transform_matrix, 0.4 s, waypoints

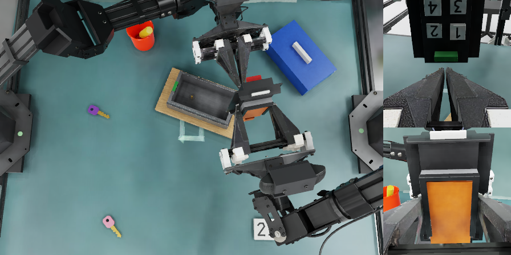R 6 -111 210, 98 21 1, 21 -98 -1, 48. L 75 -97 152, -98 -21 -2, -21 98 0, 0. Camera -149 -7 769, 21 1 -98, 0 -100 -1
right matrix: -0.010 0.212 0.977 0.006 -0.013 -0.977 0.212 -0.111 1.000 -0.011 0.012 0.210; gripper: 0.048
left matrix: -0.021 -0.210 -0.977 0.075 -0.005 0.978 -0.210 -0.097 1.000 0.000 -0.022 0.152; gripper: 0.000

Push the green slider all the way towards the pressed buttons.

right matrix: -0.010 0.212 0.977 0.006 -0.013 -0.977 0.212 -0.111 1.000 -0.011 0.013 0.210; gripper: 0.005
left matrix: -0.006 -0.199 -0.980 0.056 -0.016 0.980 -0.199 -0.100 1.000 0.015 -0.009 0.142
